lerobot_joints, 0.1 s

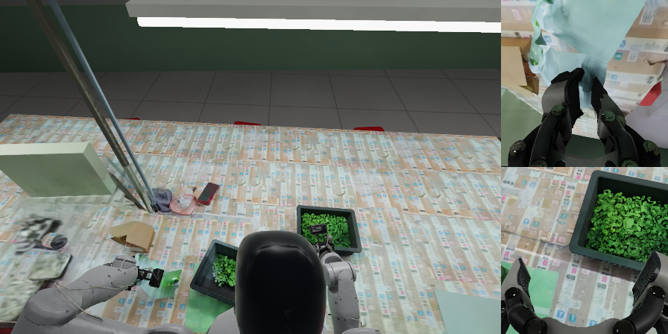R joints -89 -80 92 -127 -77 -4 64, 459 -236 234, 82 14 -56, 16 -99 0, 121. L joints -82 -28 120 -110 72 -26 -12, 299 544 181, 21 20 -96, -97 13 -19, 8. Camera -62 32 1298, 67 1 -74, 1 -100 -1
{"right_j1.pos": -88.6, "right_j2.pos": -79.9, "right_j3.pos": 92.4, "right_j4.pos": -127.2, "right_j5.pos": -76.7, "right_j6.pos": -3.8, "right_j7.pos": 63.7, "right_grip.pos": 100, "left_j1.pos": -81.7, "left_j2.pos": -28.3, "left_j3.pos": 119.8, "left_j4.pos": -110.4, "left_j5.pos": 72.2, "left_j6.pos": -26.3, "left_j7.pos": -11.6, "left_grip.pos": 6}

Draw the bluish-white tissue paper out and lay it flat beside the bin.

{"right_j1.pos": -88.6, "right_j2.pos": -79.9, "right_j3.pos": 92.4, "right_j4.pos": -127.2, "right_j5.pos": -76.7, "right_j6.pos": -3.8, "right_j7.pos": 63.7, "right_grip.pos": 100, "left_j1.pos": -77.2, "left_j2.pos": -26.5, "left_j3.pos": 121.0, "left_j4.pos": -104.7, "left_j5.pos": 74.6, "left_j6.pos": -24.9, "left_j7.pos": -4.5, "left_grip.pos": 0}
